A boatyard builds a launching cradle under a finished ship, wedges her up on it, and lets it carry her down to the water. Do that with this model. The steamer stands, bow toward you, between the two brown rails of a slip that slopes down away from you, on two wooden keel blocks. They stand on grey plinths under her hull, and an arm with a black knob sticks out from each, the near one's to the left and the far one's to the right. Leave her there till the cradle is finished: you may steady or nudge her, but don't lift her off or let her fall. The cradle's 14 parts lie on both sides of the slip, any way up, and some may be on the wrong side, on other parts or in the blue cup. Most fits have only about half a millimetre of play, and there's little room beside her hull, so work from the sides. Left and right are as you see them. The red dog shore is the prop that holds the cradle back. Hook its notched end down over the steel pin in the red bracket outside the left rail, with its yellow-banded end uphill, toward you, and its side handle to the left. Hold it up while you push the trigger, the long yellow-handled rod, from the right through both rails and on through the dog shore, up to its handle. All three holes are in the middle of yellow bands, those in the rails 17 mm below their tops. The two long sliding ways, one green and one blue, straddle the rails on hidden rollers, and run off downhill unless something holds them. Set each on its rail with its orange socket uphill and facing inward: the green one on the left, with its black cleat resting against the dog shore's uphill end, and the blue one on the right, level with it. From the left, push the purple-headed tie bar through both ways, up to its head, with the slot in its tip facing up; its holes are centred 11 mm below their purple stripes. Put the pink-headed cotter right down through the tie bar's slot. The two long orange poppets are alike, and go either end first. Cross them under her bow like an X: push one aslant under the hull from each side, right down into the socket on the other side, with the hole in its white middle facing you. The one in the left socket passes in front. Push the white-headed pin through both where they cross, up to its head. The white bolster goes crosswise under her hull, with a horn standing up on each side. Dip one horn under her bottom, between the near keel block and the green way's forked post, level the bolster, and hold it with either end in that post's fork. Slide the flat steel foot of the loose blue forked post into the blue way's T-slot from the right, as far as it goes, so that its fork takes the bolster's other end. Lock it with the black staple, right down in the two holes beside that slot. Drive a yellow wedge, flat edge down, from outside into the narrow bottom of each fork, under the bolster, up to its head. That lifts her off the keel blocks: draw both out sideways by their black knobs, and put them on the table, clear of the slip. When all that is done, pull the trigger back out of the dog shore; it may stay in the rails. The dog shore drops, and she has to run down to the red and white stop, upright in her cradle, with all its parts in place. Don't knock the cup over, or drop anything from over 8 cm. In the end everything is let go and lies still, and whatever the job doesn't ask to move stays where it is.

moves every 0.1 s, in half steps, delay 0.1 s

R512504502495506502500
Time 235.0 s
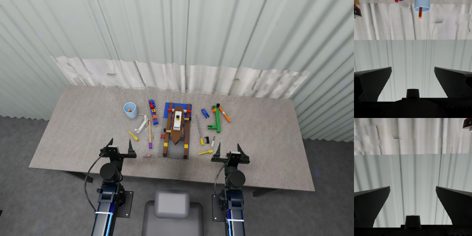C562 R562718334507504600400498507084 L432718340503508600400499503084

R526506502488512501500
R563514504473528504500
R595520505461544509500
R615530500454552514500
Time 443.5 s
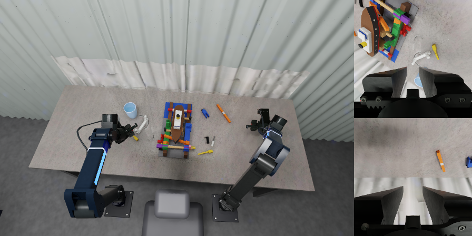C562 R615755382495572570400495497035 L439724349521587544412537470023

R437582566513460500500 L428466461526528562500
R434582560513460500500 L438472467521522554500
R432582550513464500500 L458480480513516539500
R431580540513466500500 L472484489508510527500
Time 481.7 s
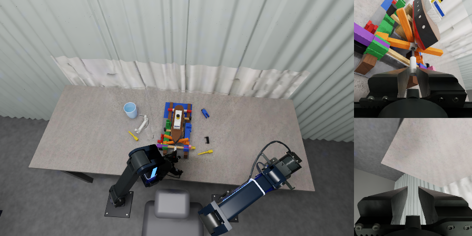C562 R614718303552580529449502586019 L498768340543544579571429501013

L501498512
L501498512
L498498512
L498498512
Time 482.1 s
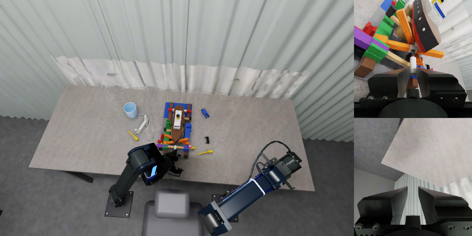C562 R614718303552580529449502586019 L498768342543544578571429501013

L500498509
L499496506
L498496504
L498496504
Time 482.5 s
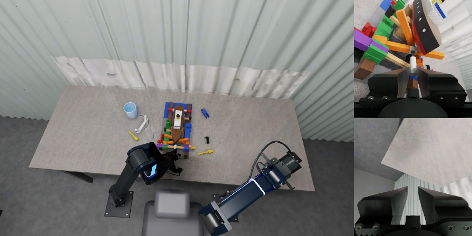C562 R614718303552580529449502586019 L498768343544545578571429500013

L498496504
L498496504
L498496504
L498498504
L498498504
L499496502
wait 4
L499500506
L499500511
L502500513
L503500515
L502502517
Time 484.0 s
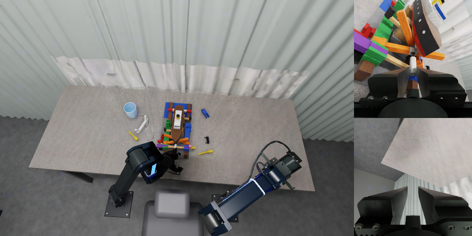C562 R614718303552580529449502586019 L498768345544545578571429501013

L502502517
L500502516
L503500515
L502500510
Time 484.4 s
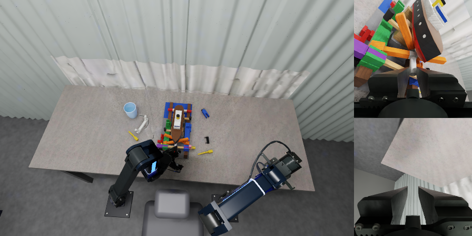C562 R614718303552580529449502586019 L499768348544545578571429501013

L500500504
L501502503
hold
L501502503500500500514
L499502502500500500513
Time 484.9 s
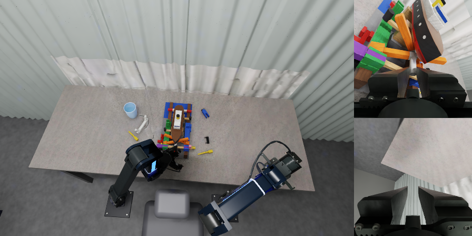C562 R614718303552580529449502586019 L499768348544545578571430500013

L499502502500500500510
L501506494
L504506493
L504506493
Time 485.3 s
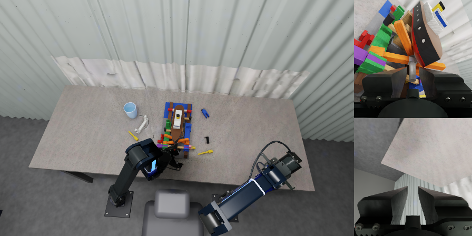C562 R614718303552580529449502586019 L498767350543543579570429501024

L503504495
L502504496
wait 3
L498496490
L493492483
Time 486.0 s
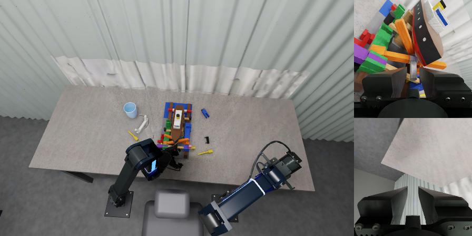C562 R614718303552580529449502586019 L498768349543544579571430501024

L481480476
L471472473
L450466492
L436464514498498499500
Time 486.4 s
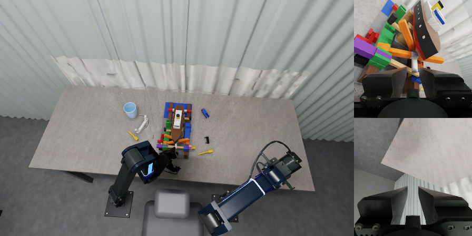C562 R614718303552580529449502586019 L494765344544545578572430500024

L415458527498498499512
L402460527497500501512
L392466511499504502507
L390466498
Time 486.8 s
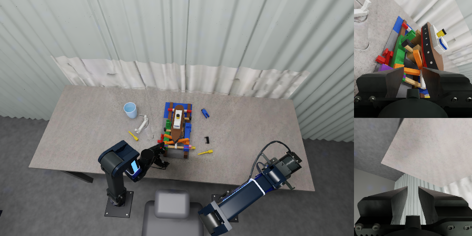C562 R614718303552580529449502586019 L476757349541545579571430504035

L406478493494500494500
L422490497488496489500
L448514520470484475500
L468530542455472465500
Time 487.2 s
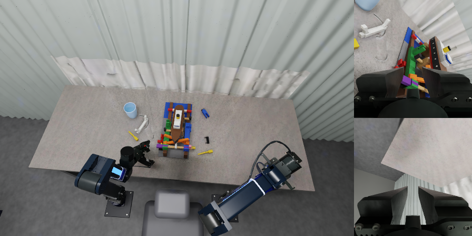C562 R614718303552580529449502586019 L458753350540547578567427510035

L480538555445462455500
L477542556440454452500
L475542550440450452500
L473540547441448453500
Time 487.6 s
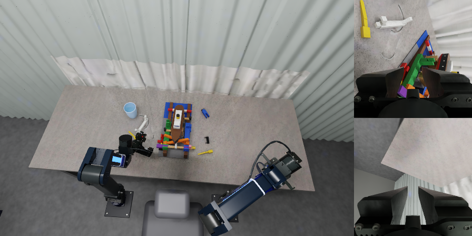C562 R614718303552580529449502586019 L453759361536561570541422547035

L471538541441446453500
L470538539443444454500
L469534533443442454500
L468532530444440457500
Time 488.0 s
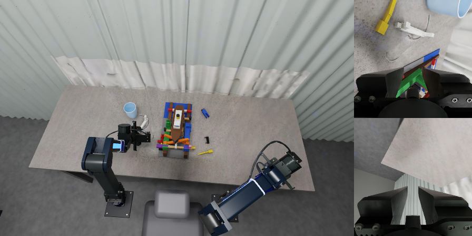C562 R614718303552580529449502586019 L447765370532574559499438578035

L468528526445438459500
L467528523445436459500
L466524518446436462500
L467522514447436463500
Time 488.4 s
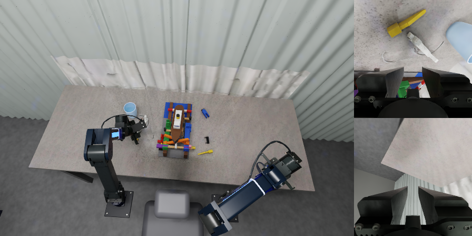C562 R614718303552580529449502586019 L441770377531583546456470585035

L468518510448436466500
L467516507451438469500
L473512504458446473500
L478510499462452478500
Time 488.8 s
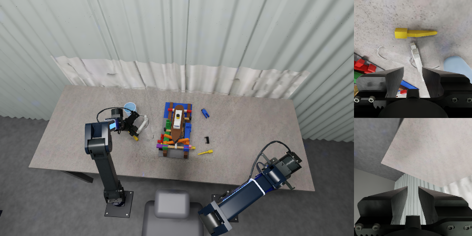C562 R614718303552580529449502586019 L434773381532589532424504565035

L488506498473468483500
L492502498483478489500
L499500497492490494500
L500500500496496495500
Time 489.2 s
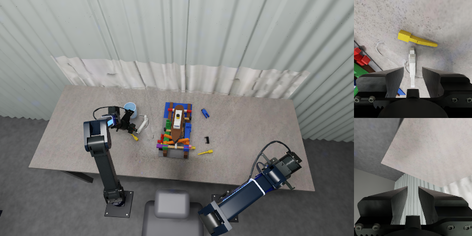C562 R614718303552580529449502586019 L431775381533591525414518548035

hold
hold
hold
hold
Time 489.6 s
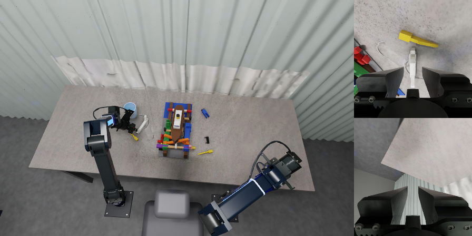C562 R614718303552580529449502586019 L431775381534591525414520547035

hold
hold
hold
hold
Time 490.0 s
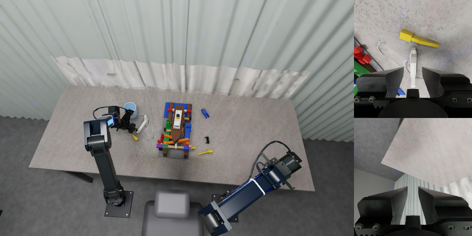C562 R614718303552580529449502586019 L431775381535591524414520547035

L502508501
L504514502
L507528504
L511540506
L511540506
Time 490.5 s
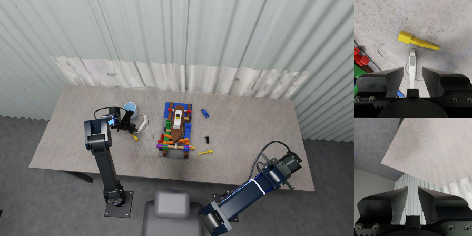C562 R614718303552580529449502586019 L431778381535591524414521546035

L511532506
L505518507
L503510504
L501506503
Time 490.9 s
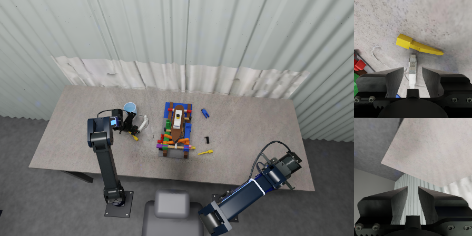C562 R614718303552580529449502586019 L433784381535590524414521546035

hold
L501502503501500503464
L501500503501500503464
L499500502501500503478
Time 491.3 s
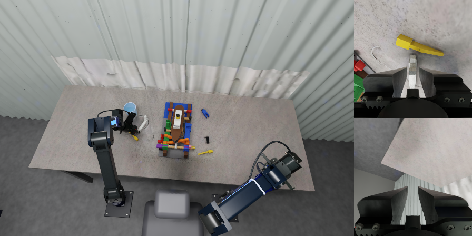C562 R614718303552580529449502586019 L433784381535590524414521546017

L497500501501500503489
L497500501501500503489
L497500501501500503489
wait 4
L499490502
L499482502
L501460503499502502490
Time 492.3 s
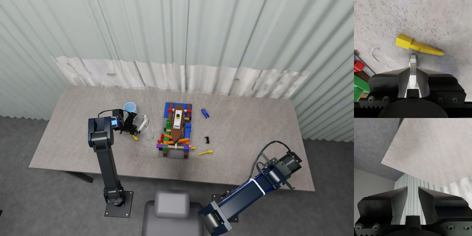C562 R614718303552580529449502586019 L433784382534591525413520546012

L507444504500506500490
L520438518497526510490
L529442527494544520490
L541442524492564528490
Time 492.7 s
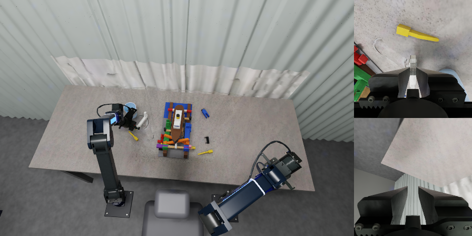C562 R614718303552580529449502586019 L433776384531592524415516550012

L545444513486572531490
L546438499482578534490
L545432488480580533490
L540432472480578530490
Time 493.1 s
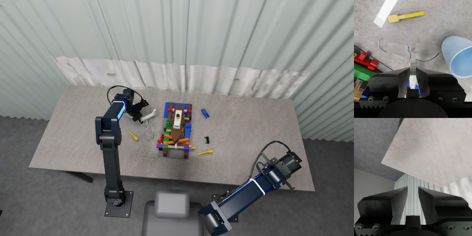C562 R614718303552580529449502586019 L441763392518598511440502580012

L537432465479576527490
L528440460477566522490
L522446459479556518490
L511466463482538513490
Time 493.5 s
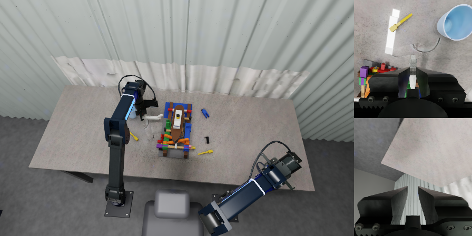C562 R614718303552580529449502586019 L450748390499600498486502599012

L506480472486524506490
L503496481488512501490
L500502487491506500490
L502504488494502499490
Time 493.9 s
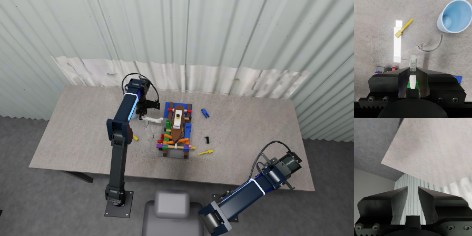C562 R614718303552580529449502586019 L451743387494600494500506600012

L504504488495502497490
L505502491495500497490
L504498493
L505500491
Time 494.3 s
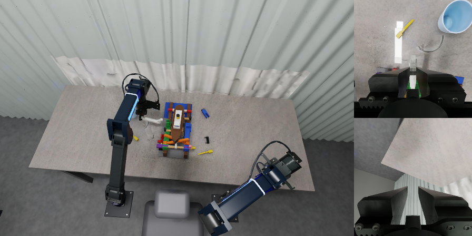C562 R614718303552580529449502586019 L451744387493599493501507600012

L504504493
L502502496
hold
hold
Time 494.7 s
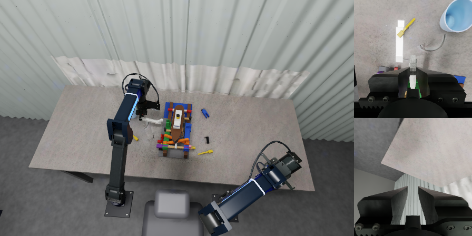C562 R614718303552580529449502586019 L451744386494599491500509600012

hold
hold
L511514497
L521528495499500502490
L530534495
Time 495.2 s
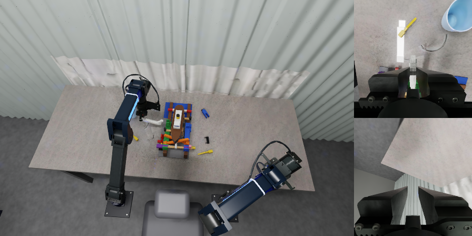C562 R614718303552580529449502586019 L452746385494599490501511599012

L531532496503500504490
L526528498
L521520502504498505490
L519518503504498505490
